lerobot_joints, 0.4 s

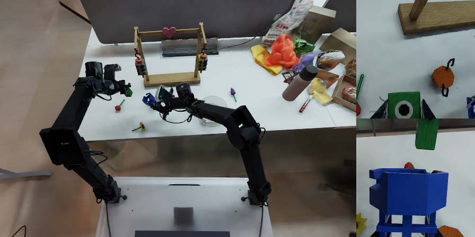R joints 36 126 86 16 -37 -17, 406 144 105, 19 92 -34, 98 -20 0, 38. L joints 5 98 84 -40 22 1, 451 283 170, 55 -32 -77, -13 -94 30, 28. Camera -95 13 865, 48 2 -87, 1 -100 -1
{"right_j1.pos": 36.3, "right_j2.pos": 126.2, "right_j3.pos": 86.2, "right_j4.pos": 15.7, "right_j5.pos": -37.3, "right_j6.pos": -16.9, "right_grip.pos": 43, "left_j1.pos": 5.3, "left_j2.pos": 98.4, "left_j3.pos": 84.2, "left_j4.pos": -40.1, "left_j5.pos": 21.9, "left_j6.pos": 1.5, "left_grip.pos": 32}

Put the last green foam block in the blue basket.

{"right_j1.pos": 36.3, "right_j2.pos": 126.2, "right_j3.pos": 86.2, "right_j4.pos": 15.7, "right_j5.pos": -37.3, "right_j6.pos": -16.9, "right_grip.pos": 0, "left_j1.pos": 2.0, "left_j2.pos": 96.1, "left_j3.pos": 86.3, "left_j4.pos": -45.6, "left_j5.pos": 26.4, "left_j6.pos": -3.3, "left_grip.pos": 29}
